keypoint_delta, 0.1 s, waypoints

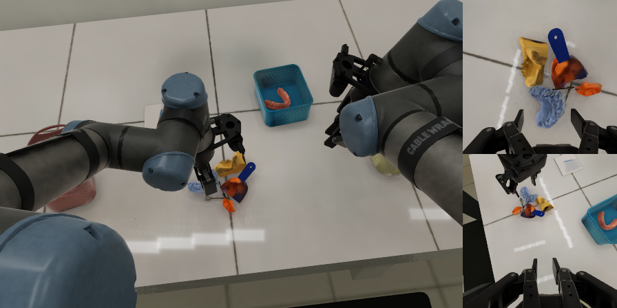R 176 661 451, -39 92 1, 24 8 97, 28. L -101 808 442, 0 100 0, 38 0 -92, 76. Camera 855, -3 85 53, 100 4 0

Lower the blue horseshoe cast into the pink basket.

R501500500498500495500501503 L501526499500500504503501495
